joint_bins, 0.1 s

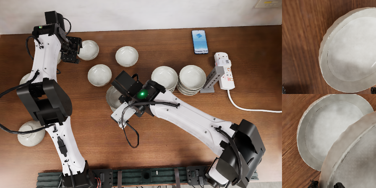R joints 49 105 84 -50 1 -90, 278 68 136, 23 25 -94, 62 71 34, 11. L joints 7 138 129 -63 7 -72, 541 310 110, 32 -7 -94, 93 -17 33, 65. Camera 66 24 793, 36 0 -93, -4 -100 -1

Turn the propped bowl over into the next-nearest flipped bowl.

128 128 127 129 126 128 0 128 128 128 128 128 128 168
